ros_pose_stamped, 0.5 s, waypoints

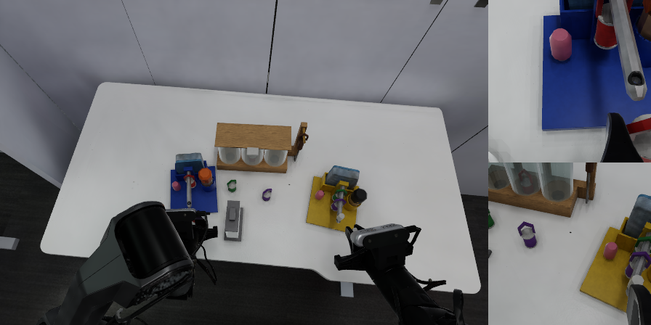R 239 -190 236, 74 24 -63, 29 -96 -2, 12. L 275 180 95, 76 11 -64, 15 -99 0, 30. Camera 83 24 858, 42 4 -91, 9 -100 0
right_pose: {position: {x: 0.2392, y: -0.1901, z: 0.2356}, orientation: {x: -0.893, y: -0.127, z: -0.426, w: 0.071}}
right_gripper: {position: 0.0124}
left_pose: {position: {x: 0.2752, y: 0.1801, z: 0.0947}, orientation: {x: -0.903, y: -0.067, z: -0.423, w: 0.031}}
left_gripper: {position: 0.0303}

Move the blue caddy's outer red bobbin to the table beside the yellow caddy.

right_pose: {position: {x: 0.2334, y: -0.1921, z: 0.2291}, orientation: {x: -0.899, y: -0.129, z: -0.413, w: 0.067}}
right_gripper: {position: 0.0051}
left_pose: {position: {x: 0.2704, y: 0.1436, z: 0.1554}, orientation: {x: -0.906, y: -0.030, z: -0.422, w: 0.010}}
left_gripper: {position: 0.0237}
